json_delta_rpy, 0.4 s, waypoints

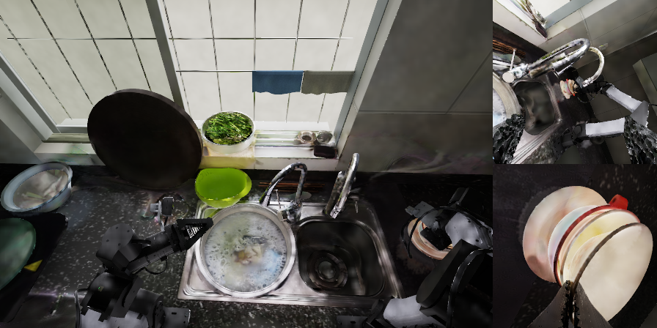R 248 -547 115, 26 -43 -87, 47 -73 50, 5. L 166 145 297, 51 -86 -3, -39 -26 88, 94. Camera -110 24 832, 67 4 -74, 4 -100 -2

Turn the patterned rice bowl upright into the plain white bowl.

{"right": {"position": {"x": 11.7, "y": -7.2, "z": -8.5}, "rotation": {"roll": -2.4, "pitch": -2.6, "yaw": 0.5}, "grip": 0.00}, "left": {"position": {"x": 0.1, "y": 0.0, "z": -0.1}, "rotation": {"roll": 0.0, "pitch": 0.1, "yaw": 0.0}}}
